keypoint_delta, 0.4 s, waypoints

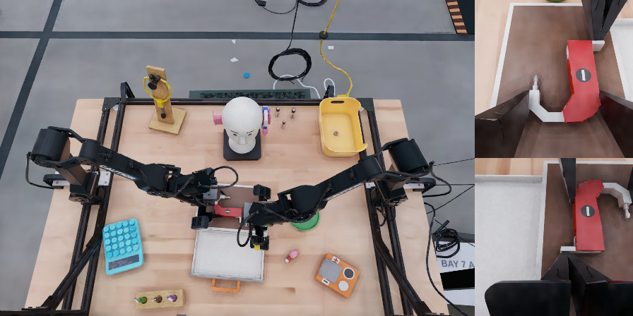R 11 974 225, -62 78 5, 8 0 100, 0. L -66 973 273, 64 77 -6, -8 -1 -100, 64. Camera 1031, -1 91 40, 100 1 0

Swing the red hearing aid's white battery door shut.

R504496501500499500500499500 L500499499505501543498499462
